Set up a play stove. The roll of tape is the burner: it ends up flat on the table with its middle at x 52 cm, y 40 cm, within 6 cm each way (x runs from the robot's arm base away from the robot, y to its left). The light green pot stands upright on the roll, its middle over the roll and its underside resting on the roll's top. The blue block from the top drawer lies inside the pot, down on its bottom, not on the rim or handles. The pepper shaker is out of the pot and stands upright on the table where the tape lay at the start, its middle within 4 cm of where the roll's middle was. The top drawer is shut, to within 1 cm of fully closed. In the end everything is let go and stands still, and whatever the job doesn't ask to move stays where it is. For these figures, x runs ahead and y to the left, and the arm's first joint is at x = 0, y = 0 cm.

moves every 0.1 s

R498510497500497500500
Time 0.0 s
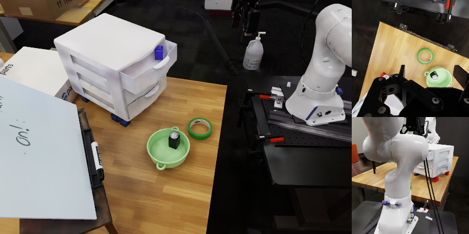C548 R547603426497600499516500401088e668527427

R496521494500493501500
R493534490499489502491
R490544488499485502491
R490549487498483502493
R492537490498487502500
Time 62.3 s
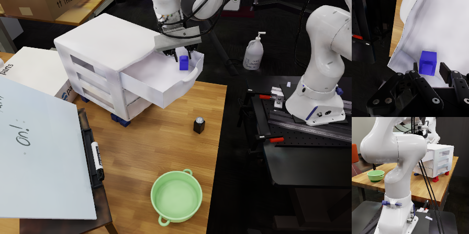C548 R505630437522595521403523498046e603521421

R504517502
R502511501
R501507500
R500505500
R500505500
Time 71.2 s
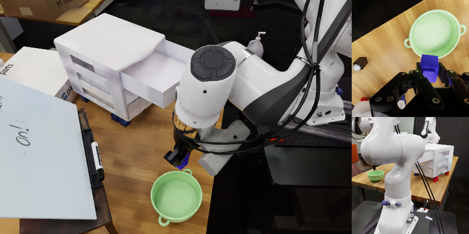C548 R502642340488598514435503424035e597528397

R492542480501492504490
R493545483501492504490
R493547485501493504490
R493551485501493503490
R494545488501494503490
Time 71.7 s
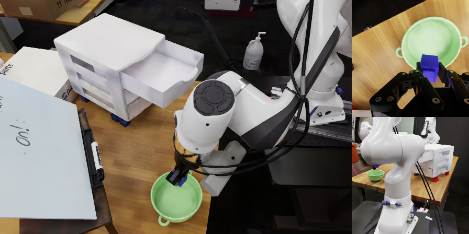C548 R502658335486598512441502419035e592534391

R494546490501495503490
R494545491501496503490
R494543492501497503490
R494540493501498503490
R493534493501498503490
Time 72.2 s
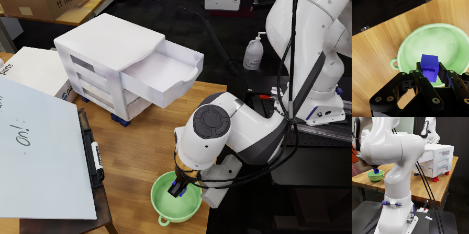C548 R502672334486598512443502418035e587539387

R493528493501499503490
R492524493500499503490
R492520493500499504490
R492519493500499504490
R492519494501500503490
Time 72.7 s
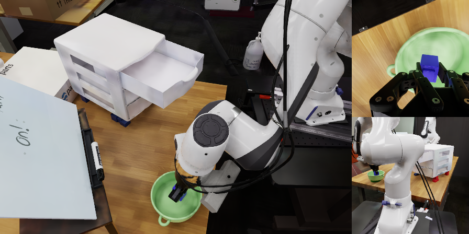C548 R502678333486598512444502417035e585542385

R492519494501500503490
R492519494501500503490
R492516494501500503490
R492513494501500504490
R492511494500500504490
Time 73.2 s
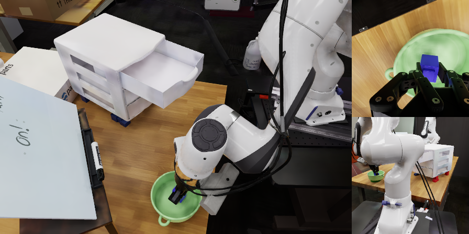C548 R502681333486598512444502417035e584544383

R493509495500500504527
R493509495501500503527
R494509496501500503527
R495508496501500503519
R496507496500500502510
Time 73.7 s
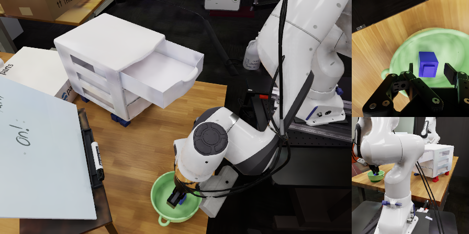C548 R501682333484598512444501417060e584545383

R498504498
hold
R499498501
R500497501
R501498501
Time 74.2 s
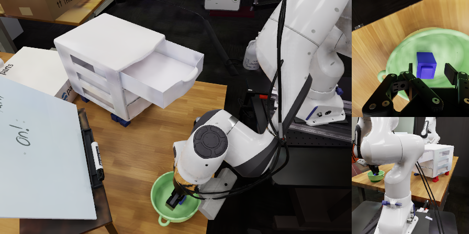C548 R500683332482598512444500417062e583546382

R502498501
R502499501
R502499501
R502499501
R502499501
R502499501
R502499501
R502499501
R502499501
R502499501
R502499501
R502499501
R502499501
R502499501
R501498500
R501499500
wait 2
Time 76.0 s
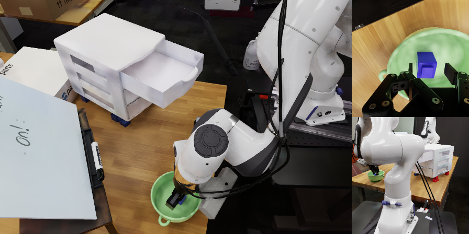C548 R500683332482598512444500417062e583546382

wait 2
R500489500
R500478500
R501457502
R503439505
R509430517501500499493
R515428529501500498493
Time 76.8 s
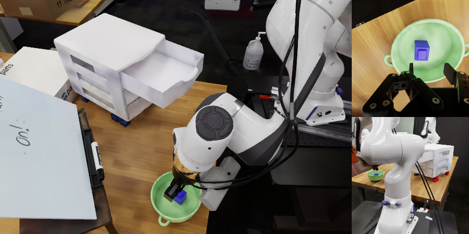C548 R499666333481597512444499417057e589538387

R520443540501500498486
R522458546500500498491
R522471549500499498493
R517483538
R516485537501499499491
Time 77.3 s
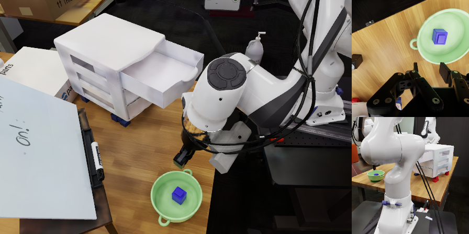C548 R505652347483598512444500417044e599527400

R515483536500499500491
R515481540500499500493
R511483533
R511481535500499501490
R512480537500499501490
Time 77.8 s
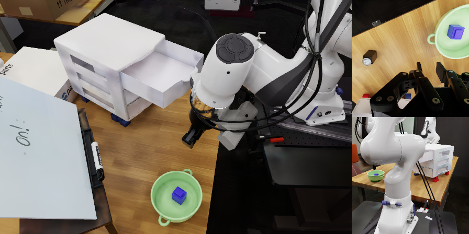C548 R510647358483598512443501418033e605522407

R513478541500499501493
R510481533
R511480535500499500491
R512479537500499500491
R513477542500499500493
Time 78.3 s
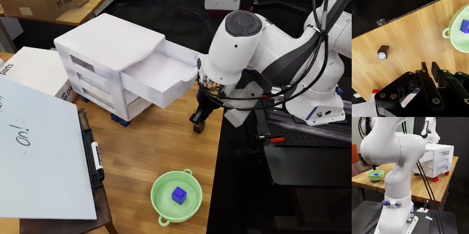C548 R515641371483598512443500418016e615518417

R510480534
R510479536500499501491
R511478538501499501491
R512477542501499500493
R510475547501499500494
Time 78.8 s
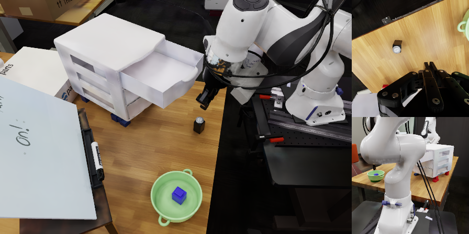C548 R520635384483598512443501418007e624517425

R507474549500499500494
R504477542500499501495
R494482539
R486487536
R477491533
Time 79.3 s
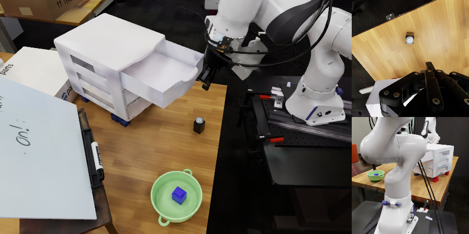C548 R521630399483598512444500417001e632517432

R472494530
R464495527
R457495525
R449497526
R443498528
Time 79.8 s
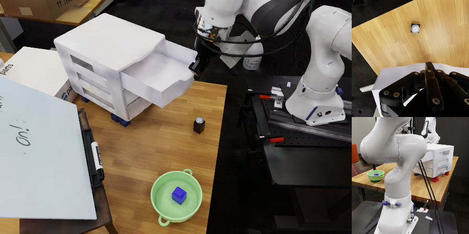C548 R514629409483598512444501417001e630517432

R450499521
R447499523
R445499524
R451499520
R447499522
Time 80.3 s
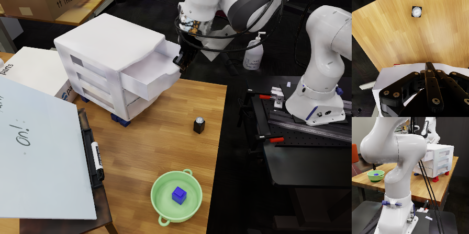C548 R503629416484598512444501417001e621517429

R445499524
R450499520
R450499520
R452499519
R454499518
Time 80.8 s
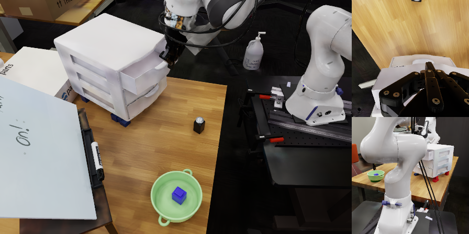C548 R492629423484598512444501417001e612518425

R457499516
R464499512
R467499510
R469499508
R470498508
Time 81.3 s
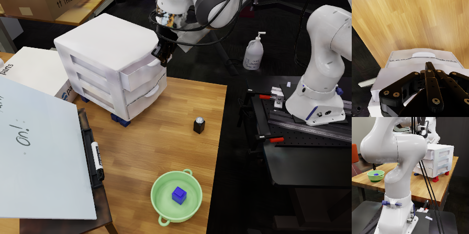C548 R487629426484598513444501417001e608519423

R470498509
R471498509
R471498509
R472498508
R475498507
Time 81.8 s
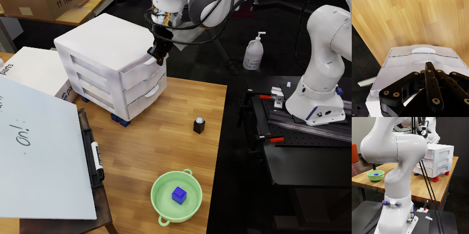C548 R483629428484598512444501417001e605520422

R477498505
R480498504
R481498503
R482498503
R482498503
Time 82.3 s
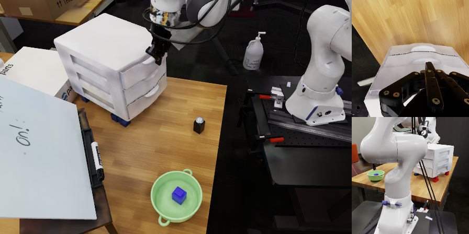C548 R482629429484598512444501417001e604520422

R483499503
R487499502
R492500501
R494499501
R495498502
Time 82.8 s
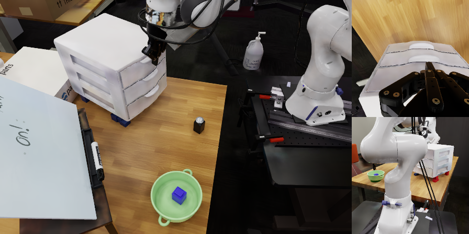C548 R479629429484598512444501417001e601521420

R495497502
R495497502
R501490498500500501521
R506483495500500501521
R516470488500500501540
R526457481500500501540
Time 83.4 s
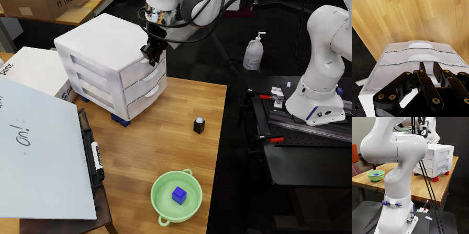C548 R479627428483598511445500417027e602521421

R533454480501500501540
R537458482501501500540
R534472488501502499540
R529487494501502499537
R524497498502502499528
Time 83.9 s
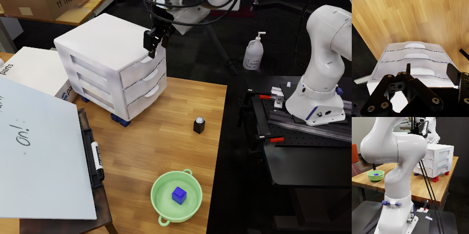C548 R483614423481598510446498416073e611518424

R521502500502502498519
R519502499502502498510
R518501499502502499500
R516500499
R513498498
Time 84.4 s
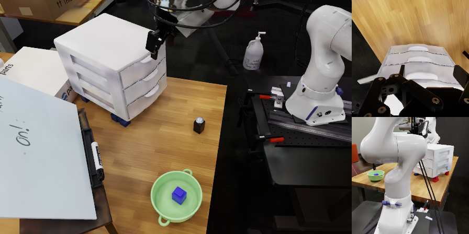C548 R487615423483598512445501417088e613518425

R508497499
R504498500
hold
R498501501
R497502501
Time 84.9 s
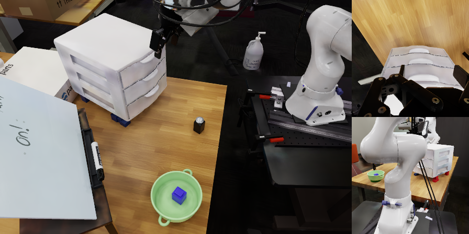C548 R489614422482598512444500417088e616518426

R496502501
R496502501
R496501501
R496501501
R496501501
R496501501
R496500501
R496499501
R497499501
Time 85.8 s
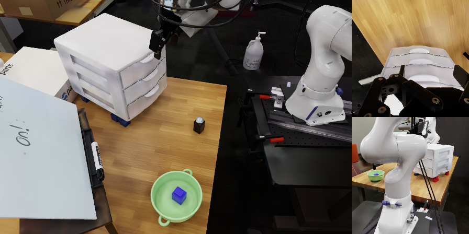C548 R489615422483598512444501417088e615518426

R498499500
hold
hold
hold
hold
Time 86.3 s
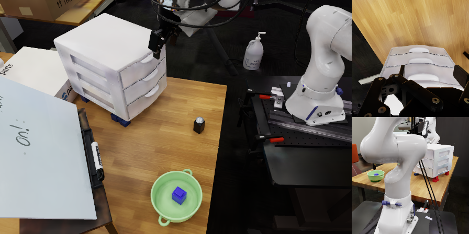C548 R488615422483598512444500417088e615518426

hold
hold
hold
hold
hold
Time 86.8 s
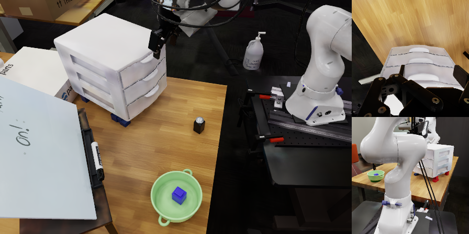C548 R488615422483598512444500417088e615518426

hold
hold
hold
hold
hold
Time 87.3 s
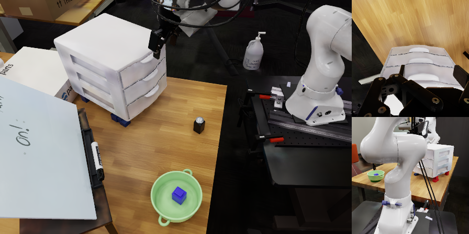C548 R488615422483598512444500417088e615518426

done
